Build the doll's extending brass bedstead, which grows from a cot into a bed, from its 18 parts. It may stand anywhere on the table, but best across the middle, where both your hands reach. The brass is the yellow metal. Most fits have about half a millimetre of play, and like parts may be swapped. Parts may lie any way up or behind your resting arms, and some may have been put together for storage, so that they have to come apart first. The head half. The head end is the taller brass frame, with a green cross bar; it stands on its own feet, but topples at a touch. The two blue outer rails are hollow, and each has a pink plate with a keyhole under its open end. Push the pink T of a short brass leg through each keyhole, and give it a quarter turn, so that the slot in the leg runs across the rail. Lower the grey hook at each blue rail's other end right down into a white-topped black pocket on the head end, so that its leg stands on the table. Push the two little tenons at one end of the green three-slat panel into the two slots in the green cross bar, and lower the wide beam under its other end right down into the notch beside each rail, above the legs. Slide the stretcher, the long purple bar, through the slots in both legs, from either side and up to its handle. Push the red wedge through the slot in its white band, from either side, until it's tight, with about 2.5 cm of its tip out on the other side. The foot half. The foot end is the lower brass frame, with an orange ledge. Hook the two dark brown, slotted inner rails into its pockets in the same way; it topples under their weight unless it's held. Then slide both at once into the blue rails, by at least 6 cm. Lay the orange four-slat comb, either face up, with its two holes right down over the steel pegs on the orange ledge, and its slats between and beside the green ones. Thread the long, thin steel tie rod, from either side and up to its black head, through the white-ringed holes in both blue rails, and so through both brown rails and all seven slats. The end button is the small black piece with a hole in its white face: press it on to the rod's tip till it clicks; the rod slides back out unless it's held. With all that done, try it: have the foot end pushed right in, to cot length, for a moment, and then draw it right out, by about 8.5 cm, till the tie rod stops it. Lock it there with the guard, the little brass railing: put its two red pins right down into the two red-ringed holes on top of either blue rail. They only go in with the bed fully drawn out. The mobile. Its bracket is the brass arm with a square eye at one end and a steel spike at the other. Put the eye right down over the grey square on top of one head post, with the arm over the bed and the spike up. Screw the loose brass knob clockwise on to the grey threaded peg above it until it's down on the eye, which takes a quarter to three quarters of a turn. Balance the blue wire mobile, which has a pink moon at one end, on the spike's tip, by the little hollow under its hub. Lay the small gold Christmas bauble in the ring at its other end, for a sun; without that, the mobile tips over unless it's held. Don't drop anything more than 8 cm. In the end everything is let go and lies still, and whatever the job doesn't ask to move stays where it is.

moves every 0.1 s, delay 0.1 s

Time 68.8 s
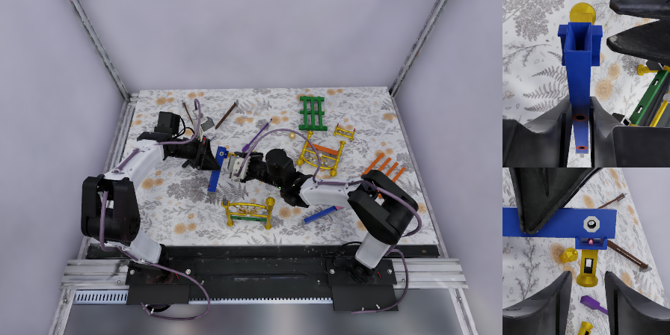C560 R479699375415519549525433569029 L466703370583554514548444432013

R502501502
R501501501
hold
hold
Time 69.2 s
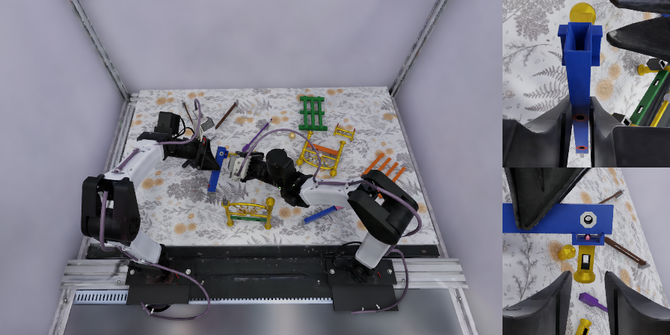C560 R479699376416519551526432569029 L466704370583554515548444432013

hold
hold
R504504491494497499520 L498502497493497504490
R508508483488494498520 L496505492485493509490
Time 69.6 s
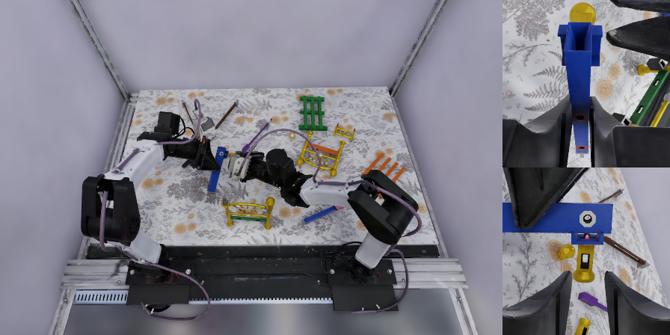C560 R480699375416519550526433569041 L465704370582556514550443434013

R523493468480490501515 L500506493478488517490
R535477456473487504500 L506504496474485522490
R545461444468486507500 L510505497473482528490
R547455436465484508500 L509511495473480532490
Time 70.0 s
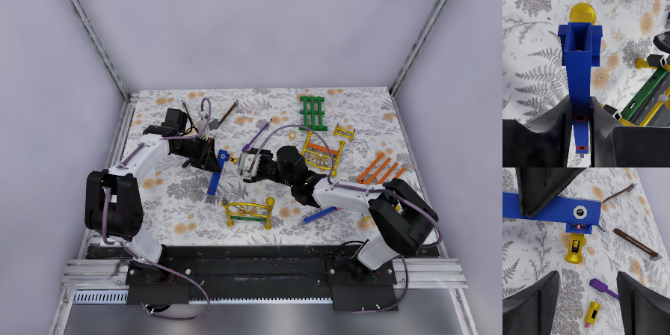C560 R490690369412521544526443578048 L468706369571570508564442450013

R546468425461483505500 L505517490474477536490
R546482419457481502500 L501519488476476539490
R544491415457482500500 L498518488482475542490
R543490414459482501500 L496516489487475544490
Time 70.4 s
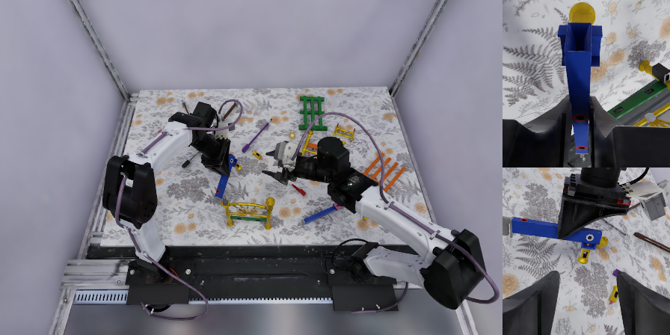C560 R506675351407521529521467592048 L473712366542591498587459474013

R536503426468485501500 L500512491494479541490
R529517440475488501500 L503510492498483537490
R518536457478491499500 L502504496501488526490
R511554469478493496500 L499500498502492517490
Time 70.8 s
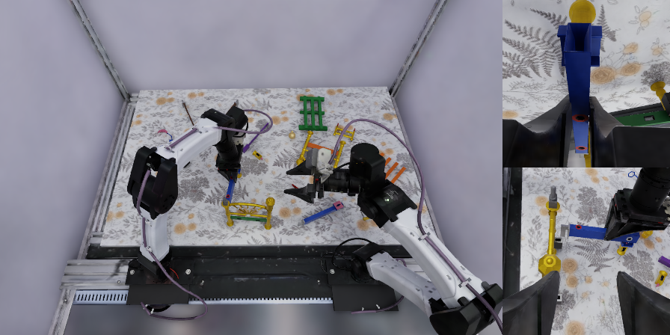C560 R517673335404520518515482597048 L479717364511599496598489486013

R504545479481495496500 L493496500501494510490
R501528486485496497500 L491493503502495506490
R499512490489496499500 L493494504502497504490
R499508492491496499500 L494495503501497504490
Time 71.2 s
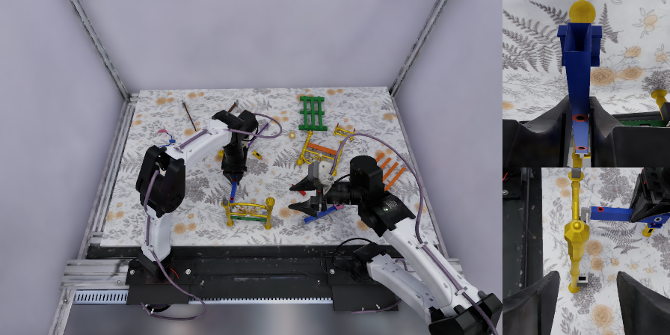C560 R518682331404524515513491599048 L479717363505600497599494489013

R499508492491497499500 L494495503501498503490
R499507492492497499500 L494495503501498503490
R499506493492497499500 L495496502501498503490
R499505495494498499500 L496497501
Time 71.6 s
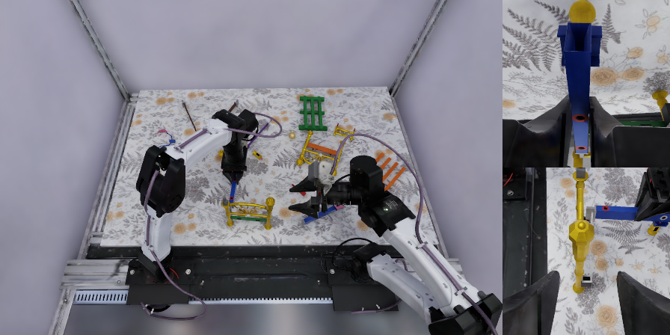C560 R518682330404524512511494599048 L478716363504600497599496490013

R500504497496499499500 L497498501
hold
R500498499
R500497500
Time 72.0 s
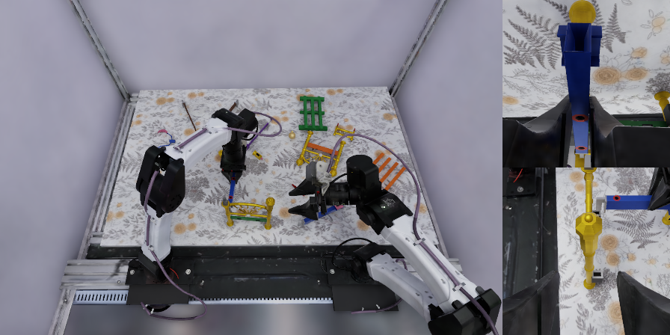C560 R518685329404527510510500600048 L477716363502600498600498491013

R500497501
R500497501
R500497501
R500497501
R500497501
R500497501
R499498501
R499498501
R495495506503502501500
R491493511504504502500
R481495512504504502500
